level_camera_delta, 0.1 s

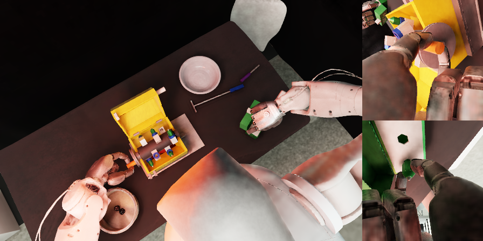R 296 988 243, -7 100 -6, 100 7 7, 14, tips -48 -82 193, -46 -103 195, -28 -77 96, -8 -81 89, 10 -88 81. L -178 906 93, 64 76 11, -57 37 73, 14, tips -49 81 192, -48 104 192, -29 79 95, -10 81 92, 9 87 81. Camera 1038, 0 96 27, 100 0 0

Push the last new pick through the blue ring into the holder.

R501490501500500500486 L500500500500500500486t500499500
